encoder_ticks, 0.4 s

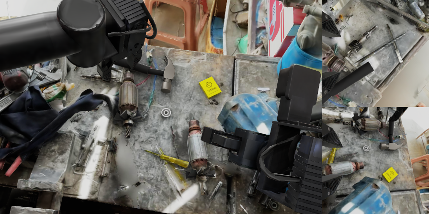R joints -106 -68 100 -151 -159 2 -64, 324 -77 187, 36 32 -88, 5 -95 -32, 51. L joints -91 39 -98 -96 170 -14 90, 491 187 75, -2 18 -98, 72 -69 -14, 65. Camera 155 12 725, 36 7 -93, 18 -98 0
844,1270,3188,326,237,2066,1317,51,1010,2494,938,961,3979,1893,3071,65

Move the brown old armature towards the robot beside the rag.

817,1190,3169,336,202,2164,1334,52,955,2465,885,948,3994,2054,3071,74
